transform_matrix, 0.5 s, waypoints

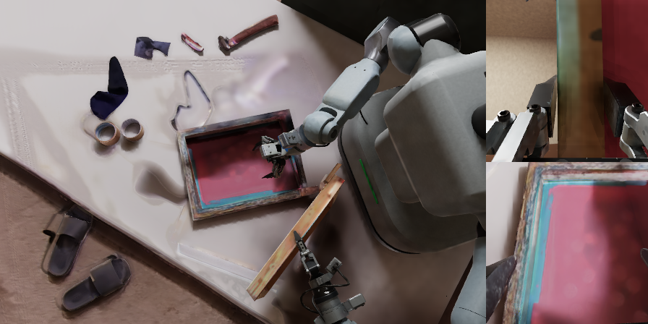R 374 -179 202, 62 -1 -78, -2 -100 0, 101. L 354 86 364, 8 -98 -16, -11 15 -98, 34. Camera 507 61 1455, -7 -21 -98, -95 32 0
right matrix: 0.782 -0.017 0.623 0.374 -0.015 -1.000 -0.008 -0.179 0.623 -0.003 -0.782 0.202; gripper: 0.101
left matrix: -0.991 -0.109 0.084 0.354 -0.099 0.147 -0.984 0.086 0.095 -0.983 -0.156 0.364; gripper: 0.034

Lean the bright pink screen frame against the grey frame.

right matrix: 0.784 -0.015 0.621 0.399 -0.014 -1.000 -0.007 -0.135 0.621 -0.003 -0.784 0.162
left matrix: -0.997 -0.076 -0.028 0.353 0.017 0.137 -0.990 0.104 0.079 -0.988 -0.135 0.362; gripper: 0.000
